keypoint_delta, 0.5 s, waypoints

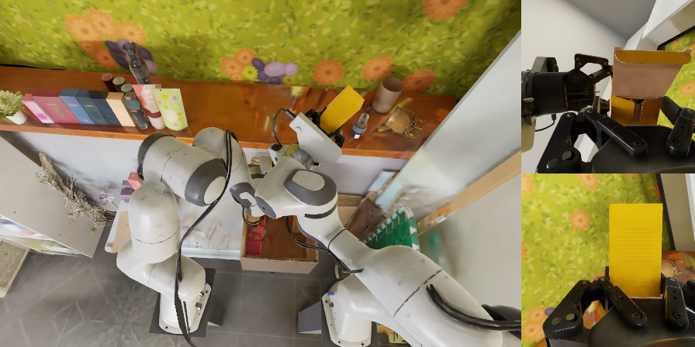R 215 593 538, 56 3 82, 76 37 -53, 61. L 181 672 527, 48 -88 5, 47 30 83, 88. Camera 1288, 2 86 51, 100 -2 0

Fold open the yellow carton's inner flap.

R500495504529516478468484522 L497501505490492499498501502
